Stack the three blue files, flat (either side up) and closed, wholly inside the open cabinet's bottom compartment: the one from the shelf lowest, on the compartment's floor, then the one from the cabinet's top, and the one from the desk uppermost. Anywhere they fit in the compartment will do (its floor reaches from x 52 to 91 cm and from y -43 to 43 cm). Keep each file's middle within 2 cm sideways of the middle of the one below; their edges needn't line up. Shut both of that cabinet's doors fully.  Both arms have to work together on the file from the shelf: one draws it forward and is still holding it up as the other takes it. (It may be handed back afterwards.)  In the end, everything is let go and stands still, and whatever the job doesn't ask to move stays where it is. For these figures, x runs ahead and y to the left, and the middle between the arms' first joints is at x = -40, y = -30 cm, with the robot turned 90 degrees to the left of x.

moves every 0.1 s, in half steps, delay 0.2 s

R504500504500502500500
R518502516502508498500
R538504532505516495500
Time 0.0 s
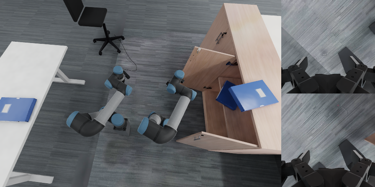C565 R576792395498600499569501427085 L452793405500600501568501427085

R560508549509524493500
R582510563511532493500
R601514573515540490500
R622518578517546490500
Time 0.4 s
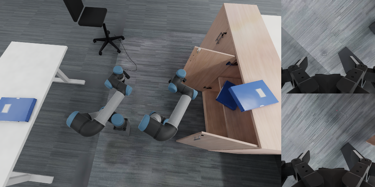C565 R584792402501600504560502420085 L452793405500600501568501427085

R640520580519552488500
R658524580521558488500
R674528574525562487500
R687532565527564487500
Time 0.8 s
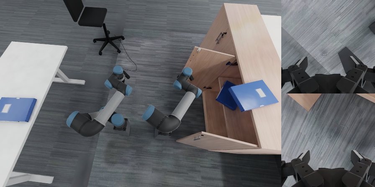C565 R610796418512598514530510405085 L452793405500600501568501427085

R695534552529566487500
R702536539531568486500
R706538524533568486500
R704542508533566486500
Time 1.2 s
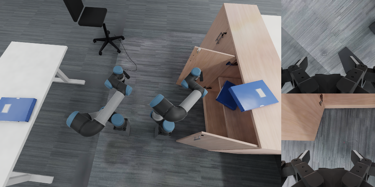C565 R646801429529593524492527404085 L452793405500600501568501427085

R700544491535566486500
R692546476537564486500
R683546461537562486500
R669546450535556488500
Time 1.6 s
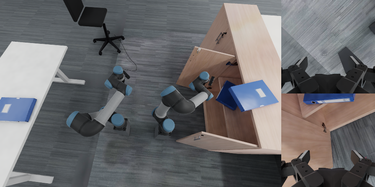C565 R683808429549583527458550424085 L452793405500600501568501427085

R654546442535552488500
R635544436533548488500
R617542436531544488500
R599538436527538489500
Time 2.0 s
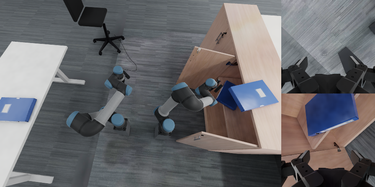C565 R709815421563573526443566451085 L452793405500600501568501427085

R582534442523532489500
R563528450519526492500
R544522463513518494500
R527514475508510497500
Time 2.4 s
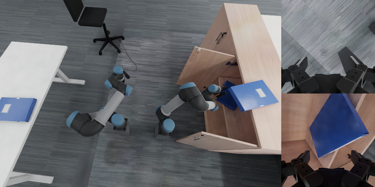C565 R728821409575563521440578479085 L452793405500600501568501427085

R511510489
R504506496
R500506498
R500506498
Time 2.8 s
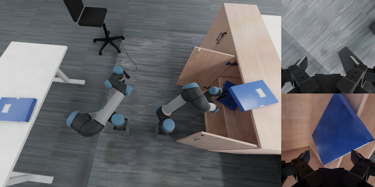C565 R731822406577561520441579484085 L452793405500600501568501427085

R500506500
R500506500
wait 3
R508504503500500502500
R540512511499500506500
R579524525497498510500
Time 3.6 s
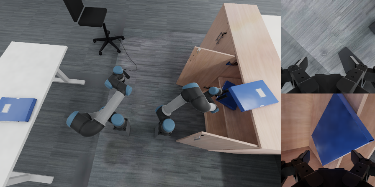C565 R731823406576561520441579484085 L452793405500600501568501427085

R615536535494496515500
R629544537494494519500
R633546535494492521500
R626548530494492521500
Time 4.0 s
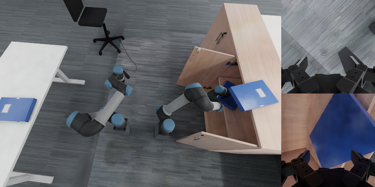C565 R746828411571567520435574481085 L452793405500600501568501427085

R610544525494494517500
R582536517495496513500
R552524510499498508500
R523512503
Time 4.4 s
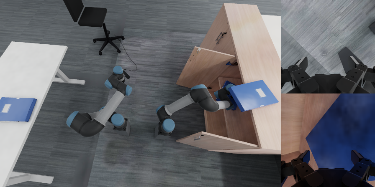C565 R768836416562576520428565476085 L452793405500600501568501427085

R506504501
hold
hold
hold
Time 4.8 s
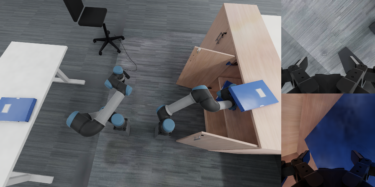C565 R772838417560578520426563475085 L452793405500600501568501427085

R500510498
R500522500
R500524500
R500522500
R500522500
R500526500
R498526500
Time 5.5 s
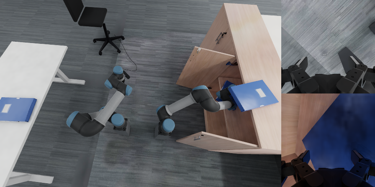C565 R773842417560578520426563476085 L452793405500600501568501427085

R498516500
R498510500
R487506493
R477506489
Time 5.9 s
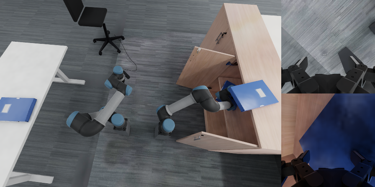C565 R773845417560577520426563476085 L452793405500600501568501427085

R470504483
R470498485
R470496485
R470494485
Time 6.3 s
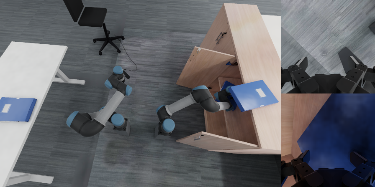C565 R769846415560578520426563475085 L452793405500600501568501427085

R474494487
R476494487
R477494489
R485482492
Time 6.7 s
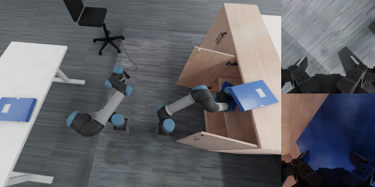C565 R763846412559578520426563475085 L452793405500600501568501427085

R494470497
R500460498
R500462498
R500460500
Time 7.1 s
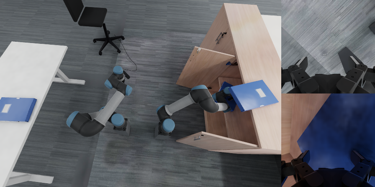C565 R762843411559578520426563475085 L452793405500600501568501427085

R500458500
R502456500
R502456500
R502456502
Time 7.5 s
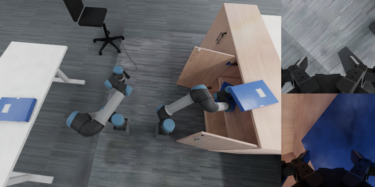C565 R761839411559578520426562475085 L452793405500600501568501427085

R500466502
R500478502
R500488502
R500488502
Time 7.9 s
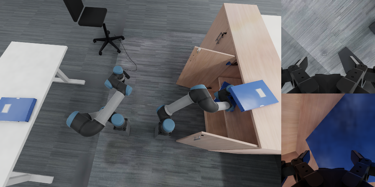C565 R762834411559578520426562475085 L452793405500600501568501427085

R500492500
R500496500
hold
hold
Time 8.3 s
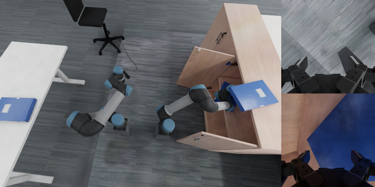C565 R762832411560578520426563475085 L452793405500600501568501427085

hold
R496502504498502498500
R485508512496508496500
R471516524493518491500
R452526534492528485500
R434528542491534479500
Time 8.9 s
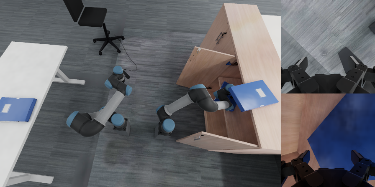C565 R760832412562577517427564477085 L452793405500600501568501427085

R417524544493540475500
R404518541497542470500
R394508537500542466500
R387502529502540464500
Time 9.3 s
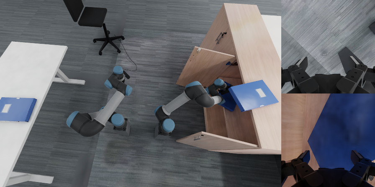C565 R746835421576565496435575492085 L452793405500600501568501427085

R388496521504536463500
R397496514506530467500
R416498508507522475500
R444502503504512485500
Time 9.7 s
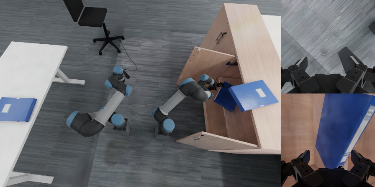C565 R726832425586546478454589507085 L452793405500600501568501427085

R474508501501506494500
R492512499
R500512500
R500512500
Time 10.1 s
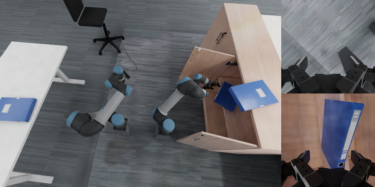C565 R719831426588540474461592512085 L452793405500600501568501427085

R500512500
R500512498
R500506500
R500504500
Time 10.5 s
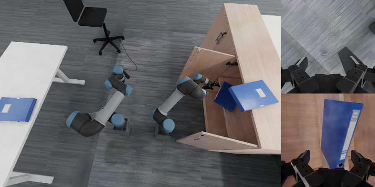C565 R719832426588540474461591512085 L452793405500600501568501427085

hold
hold
hold
hold
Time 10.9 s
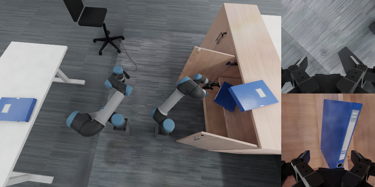C565 R719832426588541474461591512085 L452793405500600501568501427085

R506510497497500494500
R514520496497498490500
R520526496496498486500
R522524495496500486500
R514514498497500490500
R514514496497500490500
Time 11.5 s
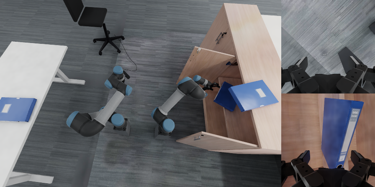C565 R722836425590535474466594510085 L452793405500600501568501427085

R514516496497500488500
R519526494496500486500
R519526494496500486500
R514516496497500490500
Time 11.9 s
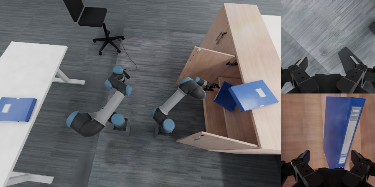C565 R724839425592528473473596507085 L452793405500600501568501427085

R514514496497500490500
R514516496497500488500
R517524494496500486500
R517526494496500486500
